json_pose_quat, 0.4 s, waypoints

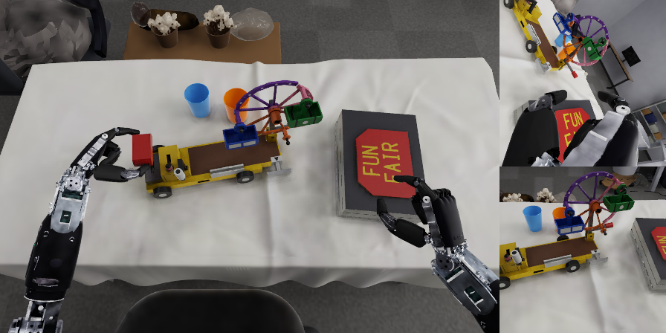R 321 -281 201, 77 61 -21, 51 -38 77, 43, tips 28 8 145, 17 73 142, 2 26 75, -14 30 76, -32 34 79. L 447 210 130, 36 -88 -30, 93 33 14, 73, tips -16 0 142, -7 95 137, 6 33 70, 22 35 69, 39 39 69. Camera 112 -23 772, 42 0 -91, -1 -100 0
{"right": {"position": [0.321, -0.281, 0.201], "rotation": [0.074, 0.550, 0.552, 0.623], "gripper": 0.043, "thumb": [0.028, 0.008, 0.145], "index": [0.017, 0.073, 0.142], "middle": [0.002, 0.026, 0.075], "ring": [-0.014, 0.030, 0.076], "little": [-0.032, 0.034, 0.079]}, "left": {"position": [0.447, 0.210, 0.130], "rotation": [0.513, 0.498, 0.634, -0.293], "gripper": 0.073, "thumb": [-0.016, 0.000, 0.142], "index": [-0.007, 0.095, 0.137], "middle": [0.006, 0.033, 0.070], "ring": [0.022, 0.035, 0.069], "little": [0.039, 0.039, 0.069]}}

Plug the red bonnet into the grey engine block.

{"right": {"rotation": [0.074, 0.550, 0.551, 0.623], "gripper": 0.050, "thumb": [0.028, 0.009, 0.145]}, "left": {"position": [0.445, 0.209, 0.121], "rotation": [0.517, 0.479, 0.643, -0.298], "gripper": 0.027}}
